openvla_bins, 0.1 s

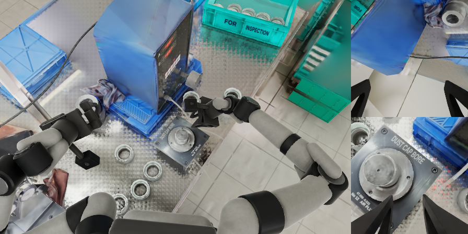R 66 16 1068, -59 40 70, -8 -89 44, 36. L -239 -8 747, 9 -42 90, -88 38 27, 89. Camera 1115, 1 -44 -90

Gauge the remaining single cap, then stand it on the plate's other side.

133 121 135 127 130 142 107 128 128 128 128 128 128 251
